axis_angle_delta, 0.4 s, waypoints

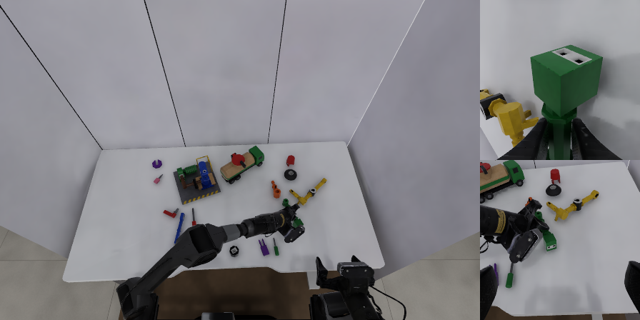R 99 -300 247, 85 9 -52, 7 -100 -6, 100. L 331 -222 31, 45 -53 -72, -36 63 -69, 18. Camera -105 -28 1071, 56 1 -83, 2 -100 -1

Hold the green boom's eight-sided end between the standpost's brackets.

right position: 0.0 0.0 0.0
left position: -1.8 -2.9 5.3; rotation: -0.96 0.18 -0.20 9.0; gripper: 0.0
